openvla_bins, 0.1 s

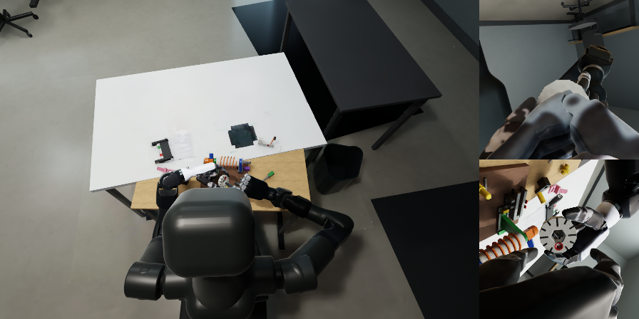R -27 100 979, -82 -18 55, -55 -7 -83, 58, tips -23 96 167, -25 173 180, -27 98 112, -46 102 113, -63 103 107. L -72 93 1008, 79 59 -18, 62 -76 19, 52, tips 47 101 159, 49 174 163, 42 111 102, 62 113 95, 77 117 89. Camera 1125, 2 -47 -88

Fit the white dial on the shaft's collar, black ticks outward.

124 127 131 128 128 128 231 128 128 128 128 128 128 128 128 128 128 128 128 128 128 128 130 128 127 128 129 127 13 128 128 128 128 128 128 128 128 128 128 128 128 128 128 128
